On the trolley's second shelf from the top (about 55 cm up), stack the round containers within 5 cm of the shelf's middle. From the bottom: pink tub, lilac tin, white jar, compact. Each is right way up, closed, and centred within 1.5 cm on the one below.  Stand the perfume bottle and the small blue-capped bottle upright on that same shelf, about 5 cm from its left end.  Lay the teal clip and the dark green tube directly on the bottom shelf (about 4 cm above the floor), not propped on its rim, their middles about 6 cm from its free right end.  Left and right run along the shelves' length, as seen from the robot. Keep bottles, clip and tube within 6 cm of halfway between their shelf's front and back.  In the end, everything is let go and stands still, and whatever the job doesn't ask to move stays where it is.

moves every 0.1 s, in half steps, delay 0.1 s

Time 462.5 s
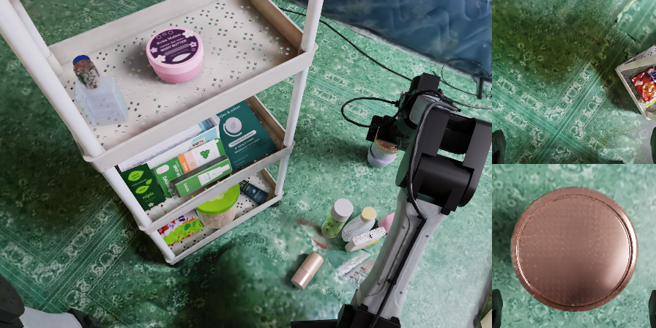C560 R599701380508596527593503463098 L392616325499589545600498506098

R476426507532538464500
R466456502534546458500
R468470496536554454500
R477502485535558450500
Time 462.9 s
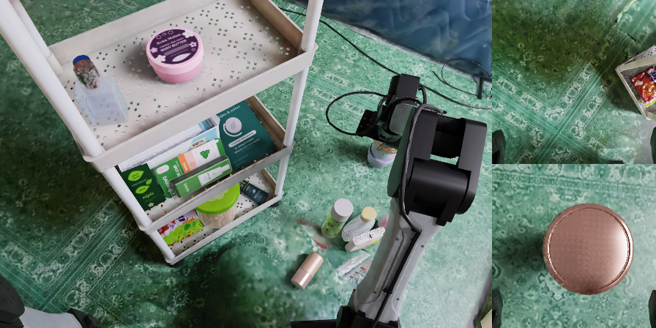C560 R592697382532585542585493448098 L392616325499589545600498506098

R483528477533558448500
R489530475535558444500
R492542468533556444500
R495536476535552444500
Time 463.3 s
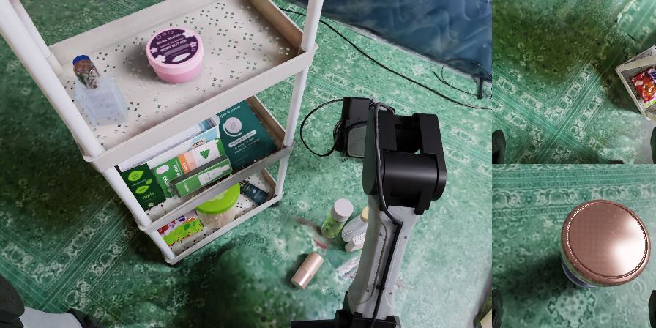C560 R587702383557566548571488431098 L392616325499589545600498506098

R500518492541548442500
R504518492537544446500
R506522492533542450500
R508520492530538457500
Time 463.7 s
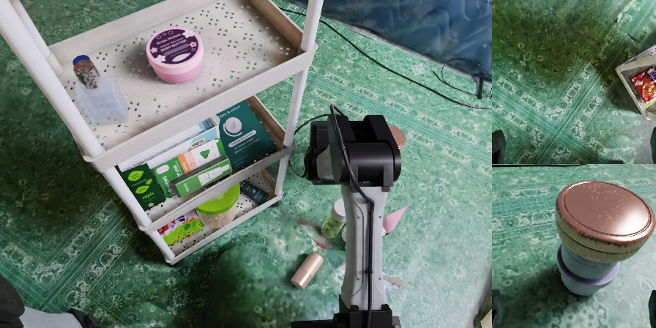C560 R585711383580538547554489417098 L392616325499589545600498506098

R508522490526534463500
R513520487517530471500
R515520485511524475500
R520516491509518480500
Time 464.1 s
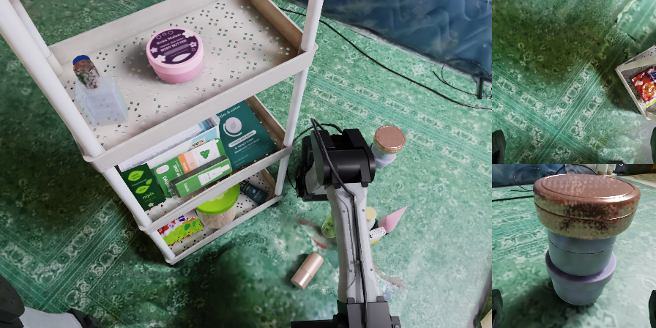C560 R587718382591514540541499409098 L392616325499589545600498506098

R526518495505514486500
R530512505496508492500
R537504516496506496500
R529494517
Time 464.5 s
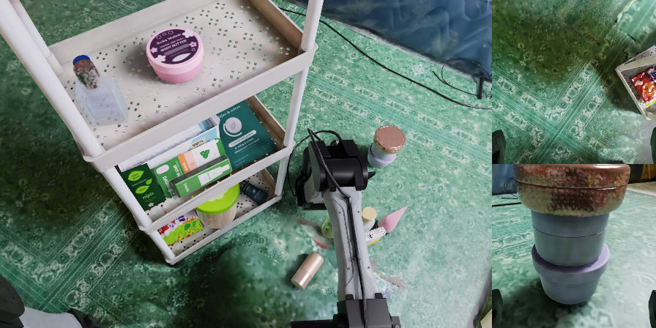C560 R590722382592510537538497408098 L392616325499589545600498506098

R513492517
R495488516506498500500
R485484517510498500500
R485484517510498500500
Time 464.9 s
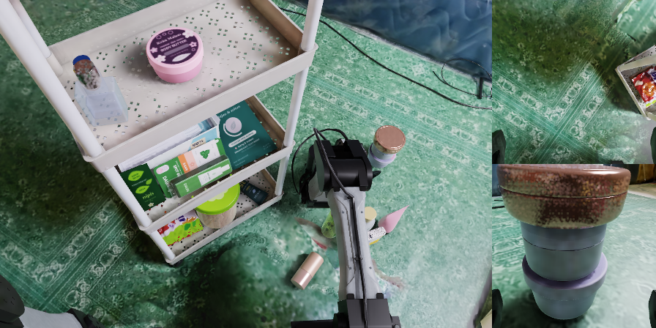C560 R593721382593509536536497407098 L392616325499589545600498506098

R489484515508500500500
R489484515508498500500
R489484517508498500500
R489484517508498500500
R489484517508498500500
R489484517508498500500
R489484517508498500500
R491484516508498500500
R493488512506500500500
R498490508
R500490506
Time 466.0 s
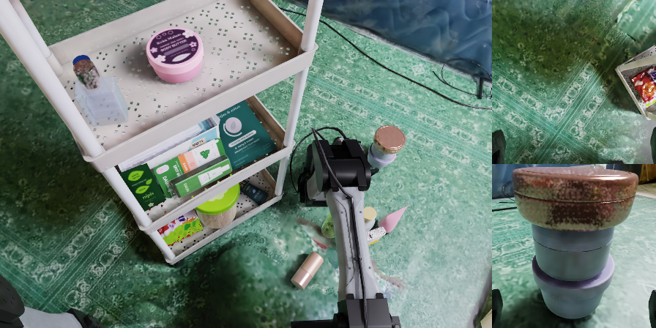C560 R592721384593509537537498407098 L392616325499589545600498506098

R500492504
R500492504
R500492504
R500492504
R500492504
R500492504
R500494502
R500494502
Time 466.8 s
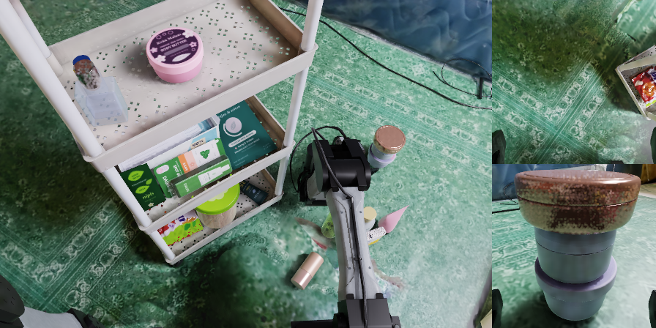C560 R592720384592508537537499407098 L392616325499589545600498506098

R500494500
R500494502
R500494500
R500494500
R502494500
R518504501498502500500
R534514500496502498500
R548518506
R562528503490502498500
R566538501488500499500
R564540503488498499500
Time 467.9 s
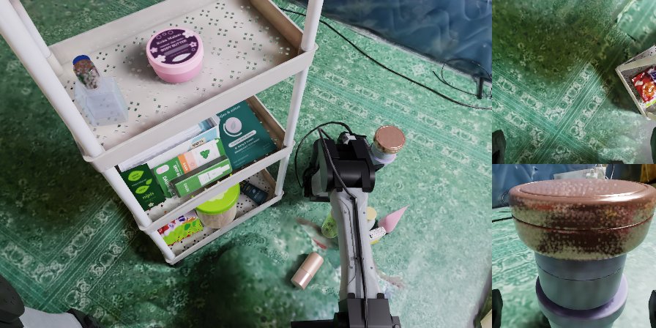C560 R597719387593507536536502407098 L392616325499589545600498506098

R552538505490498500500
R544536504490498500500
R528532497488498499500
R518528493490498500500
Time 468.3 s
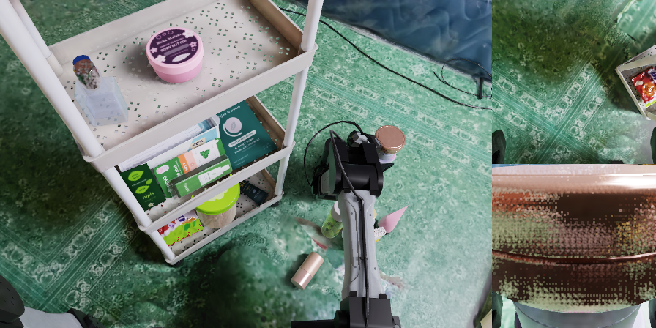C560 R604722389593507536536502407098 L392616325499589545600498506098

R506518494494498500500
R498510498498498500500
R498512496
R500512494
R502512494
R502512494
R502512494
R504512494
R502512494
R502512494
R502512494
R502512494
R502512494
R502512494
R502510494
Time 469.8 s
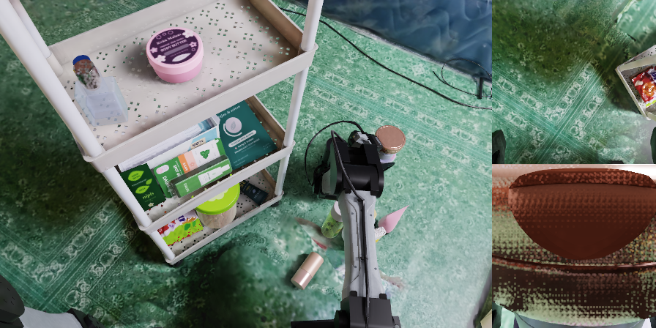C560 R605722390593507536536501407098 L392616325499589545600498506098

R502506498
hold
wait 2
R500500500498500500493
R500500500498500500493
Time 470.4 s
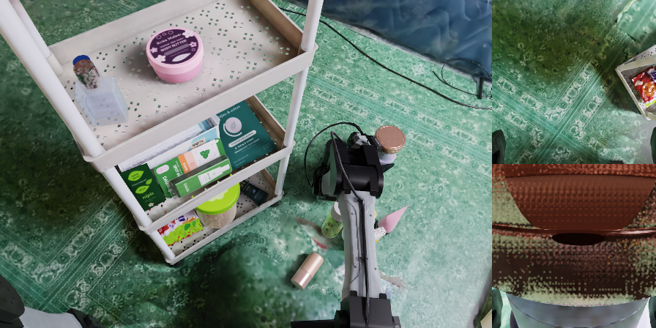C560 R605723389593508537537501407096 L392616325499589545600498506098

R500500500498500500486
R500500498498500500486
R500500498498500500486
R500500500498500500486
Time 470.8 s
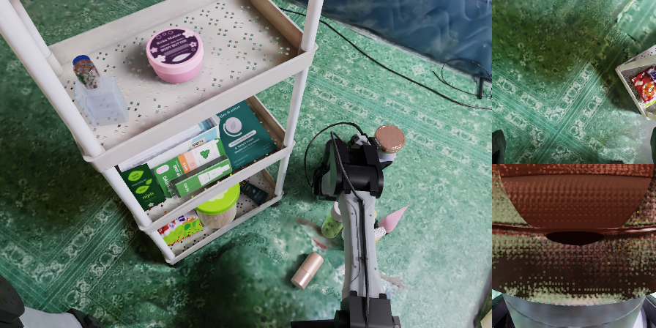C560 R605723389593507537537501407078 L392616325499589545600498506098

R500500500498500500486
R500500500500500500486
R500500500500500500493
R500500500498500500493
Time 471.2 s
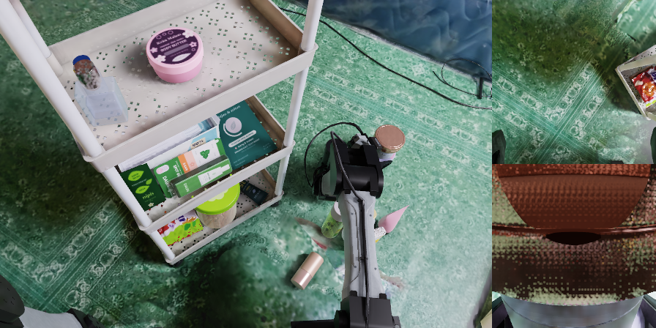C560 R605723389593507537537501407076 L392616325499589545600498506098

R502454510506500498493
R505406522512500499490
R503382518512500499490
R501356518514502499490
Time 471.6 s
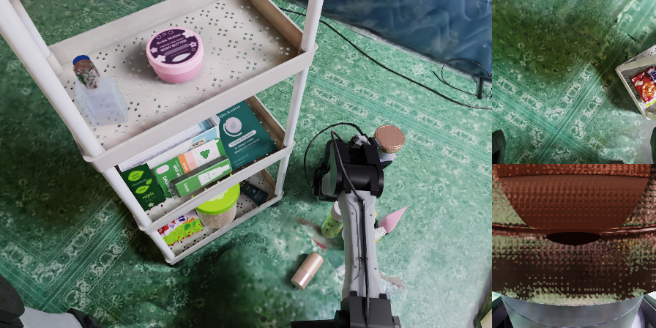C560 R604723389592508537538499407076 L392616325499589545600498506098

R495324520518504497490
R487306515522506499490
R480302505520504499490
R468304496518502499490
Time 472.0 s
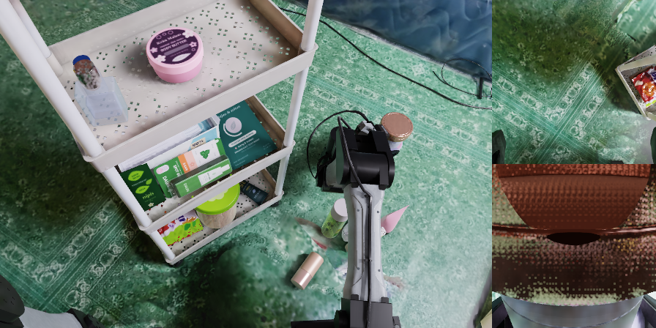C560 R604706389592508538538499407076 L392616325499589545600498506098

R458314492516494499490
R455322488514488499490
R455330480512486499490
R455334476510484498490
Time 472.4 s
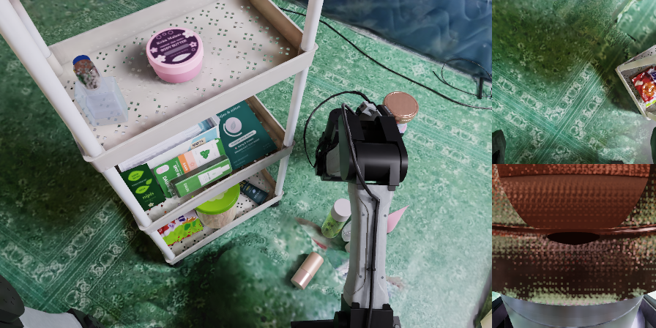C560 R597685387590508542542499409076 L392616325499589545600498506098

R453336472512484499490
R454340468514482499490
R454346464514480499490
R454352460512480499490
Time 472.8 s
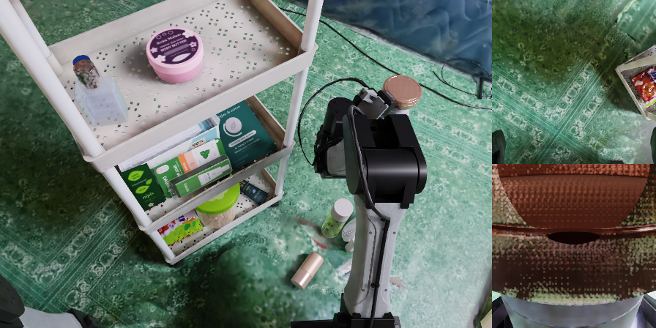C560 R590666383586508550551499414076 L392616325499589545600498506098

R454358458512478499490
R452362456514478499490
R452366454514476501490
R452372452512476501490
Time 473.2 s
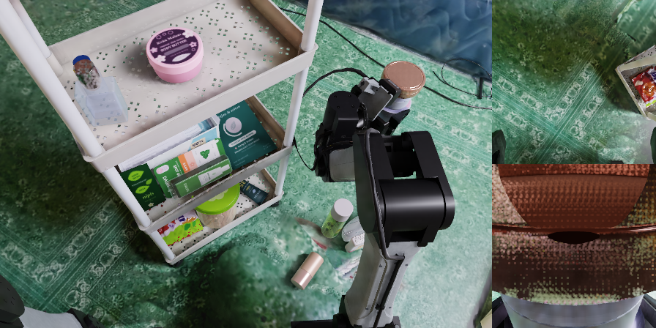C560 R582648376579508561561498421076 L392616325499589545600498506098

R452374450514476501490
R452376450514474501490
R451380446514474501490
R451384444514472501490
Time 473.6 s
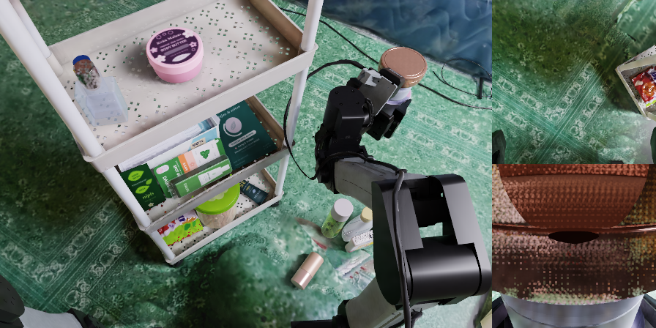C560 R575635371572509569570498428076 L392616325499589545600498506098

R449368441518472501490
R449354441522470501490
R449354439522470503490
R449354437522468503490
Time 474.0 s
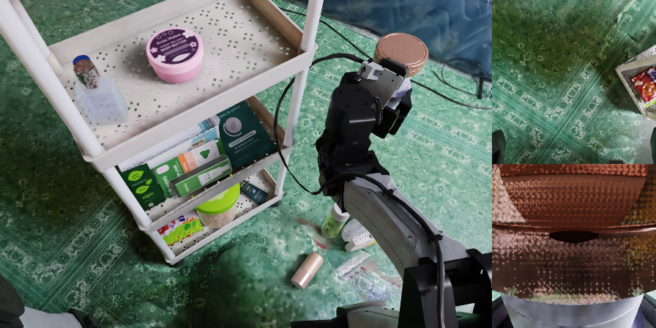C560 R567621363560509579580498440076 L392616325499589545600498506098

R447354435524468503490
R447350431526466505490
R447352427524466505490
R450356425524464505490
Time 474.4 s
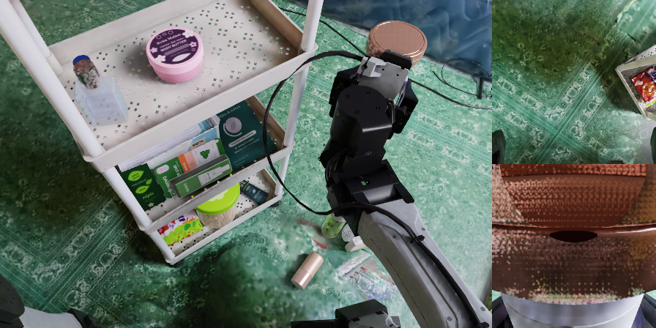C560 R558608355546510588589497454076 L392616325499589545600498506098

R448358421524462505490
R446360417522460505490
R440358415522456507490
R436356413522452507490
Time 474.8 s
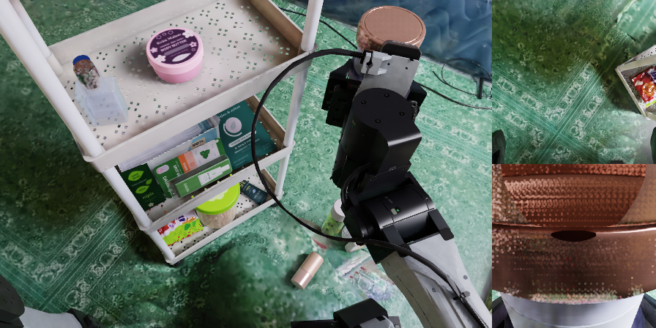C560 R548594345527510596596497473076 L392616325499589545600498506098

R432364421522450507490
R428372426520450507490
R421384438516450507490
R417394446514448507490
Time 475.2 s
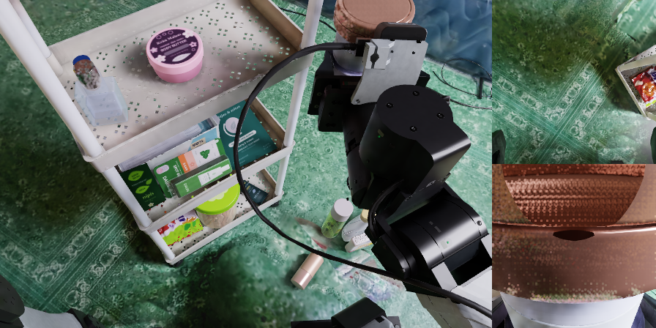C560 R533577335497508600600498503076 L392616325499589545600498506098

R408406463514450507490
R399418473512448507490
R389428487512450507490
R384434494514450509490
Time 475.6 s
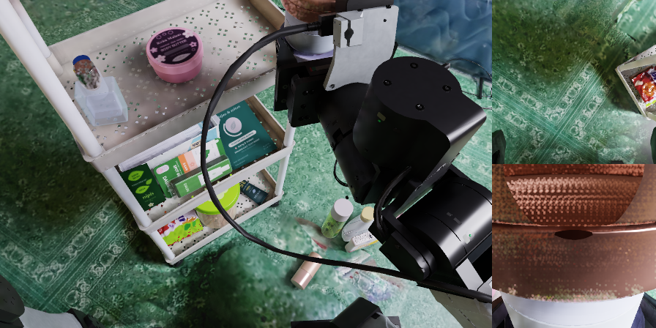C560 R517570333474508596596499526076 L392616325499589545600498506098

R382440502514454509490
R384442506513456511490
R396442507515462511490
R407442509515468511490
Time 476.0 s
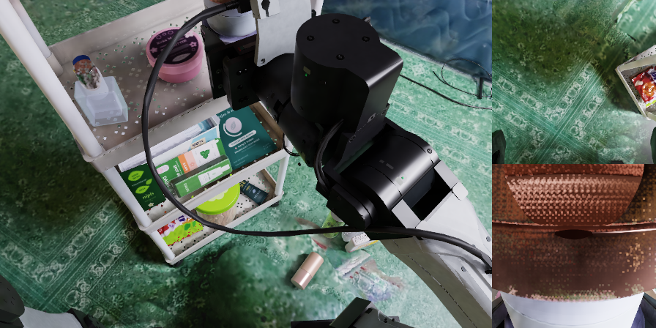C560 R495569339452508588588499548076 L392616325499589545600498506098

R430438507513474511490
R444432505513480511490
R466434502515486513490
R482438501517490515490
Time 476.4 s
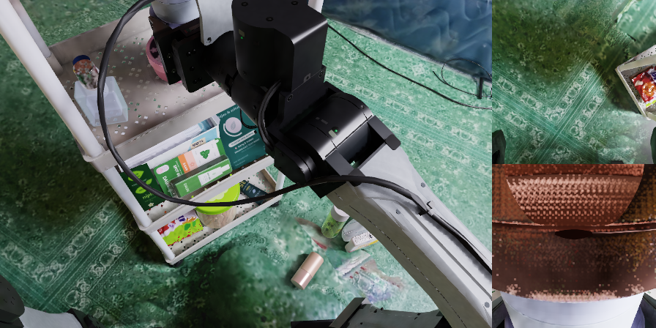C560 R480570346442510581581499558076 L392616325499589545600498506098

R504456490513494513490
R519472481511498511490
R523472477510500508490
R525474477508500506490
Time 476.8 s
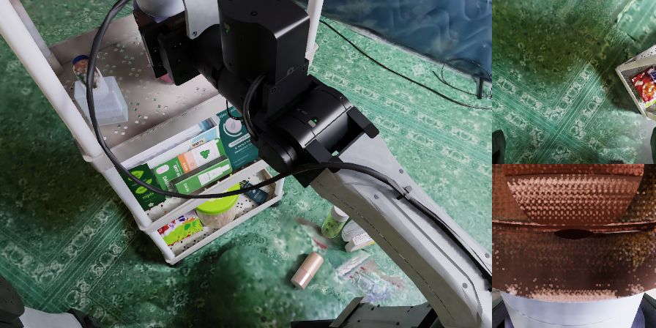C560 R476570347439507579579499561076 L392616325499589545600498506098

R515480485504500506490
R502498496498500504490
R502496494
R504494494
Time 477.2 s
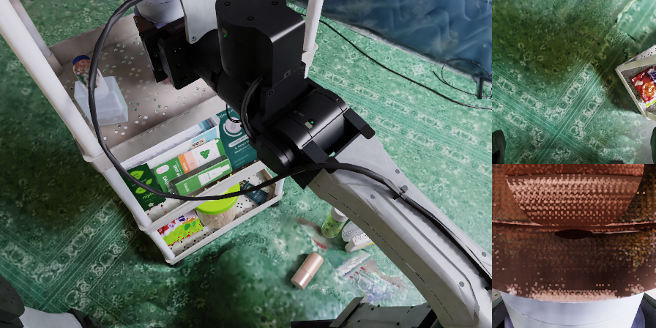C560 R476573348439509579579499561076 L392616325499589545600498506098

R510484491502502506490
R515474487504502508490
R515474487504502508490
R517472487504502508490
R517472487504502508490
R515472487504502508490
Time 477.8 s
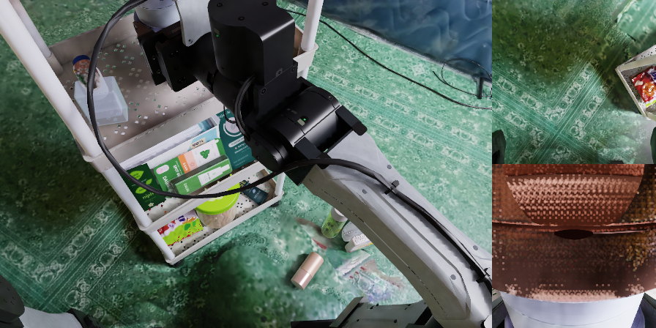C560 R475575349439512578579499561076 L392616325499589545600498506098

R515470487504502508490
R517470487504502508490
R515468487506502510490
R515466487506502510490
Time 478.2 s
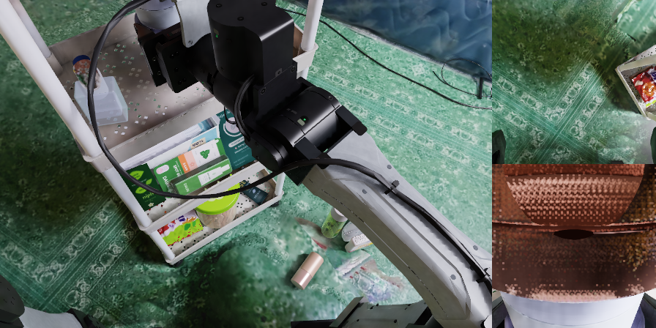C560 R475576349439512578579499561076 L392616325499589545600498506098

R515468487506502510490
R515468487506502510490
R515468487506502510490
R515468487506502510490
R515468487506502510490
R515470487506502508490
R515474487504502506490
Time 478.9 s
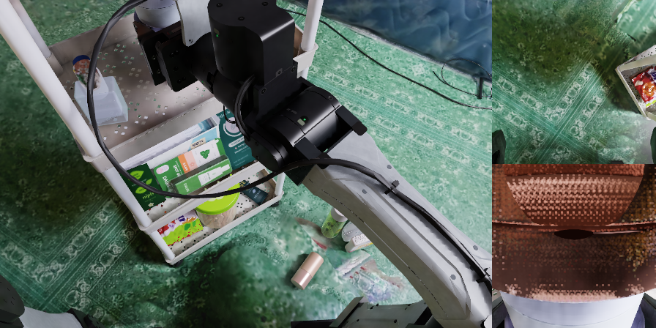C560 R475575349439511579579500561076 L392616325499589545600498506098

R515476487504502504490
R513476487504500504490
R513476487506500504490
R515476487506502504490
R515476487504502504490
R513476487504500504490
R519474485508502506490
R525470483510504508490
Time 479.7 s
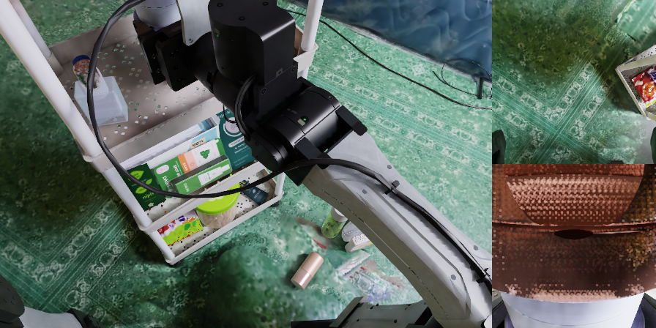C560 R475575349439511579579500561076 L392616325499589545600498506098

R529470481510504508490
R531472483510506506490
R533474486510506506490
R531478487508508506490
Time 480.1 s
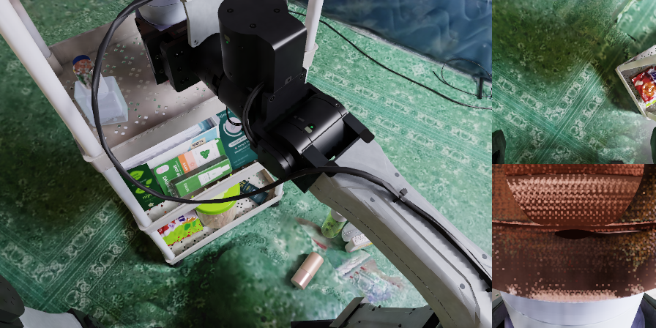C560 R477572347439506579579501561076 L392616325499589545600498506098

R522488493506506504490
R518494499504506502490
R512500503502504500490
R510504504500504498490
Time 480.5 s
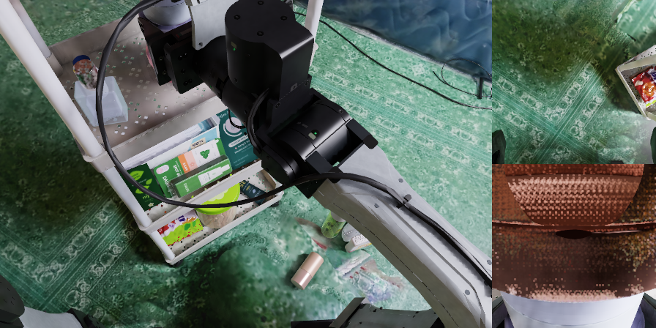C560 R477572347439504579580501561076 L392616325499589545600498506098

R510504506
R508510508498504498490
R504514510
R503516514498504496490
R501520516496504496490
R501524516496504494490
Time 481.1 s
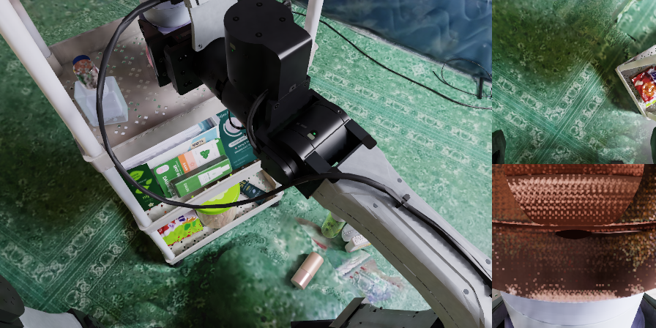C560 R477573347439505579580501561076 L392616325499589545600498506098

R501528516494504494490
R501532514494504492490
R501530514494504492490
R501534514492504492490
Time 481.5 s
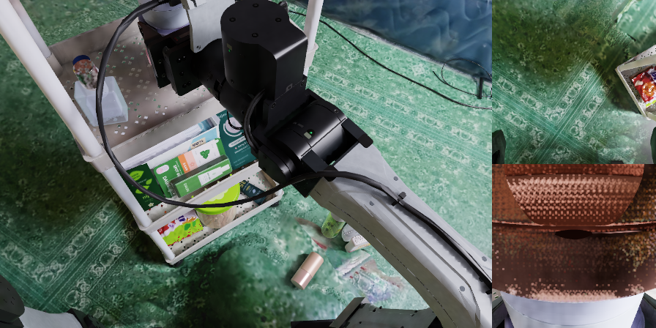C560 R477574347439506579580501561076 L392616325499589545600498506098

R501534514492504492490
R501532514494504492490
R501534514494504492490
R499540516492504490490
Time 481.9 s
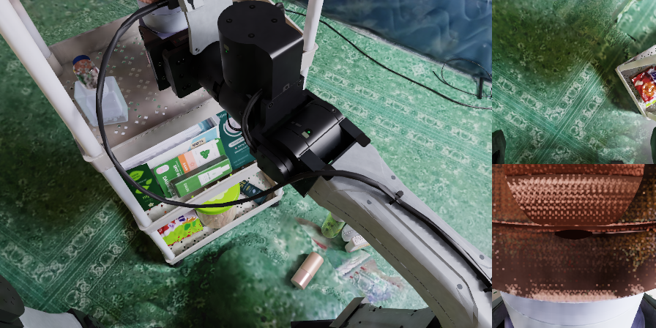C560 R477576348440508579580501561076 L392616325499589545600498506098

R499542516492504490490
R499542516492504490490
R499542516492504490490
R500500500500500500490
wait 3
R500502500500500500522
R500502500500500500522
R500504500498500498514
R500506500
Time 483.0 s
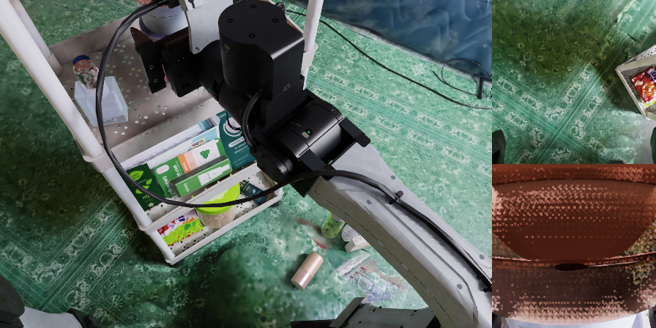C560 R477575348440507579580501561097 L392616325499589545600498506098

R500506500
R500506500
R519506481498502498500
R538504460496504498500
R555498437496504498500
R564486425
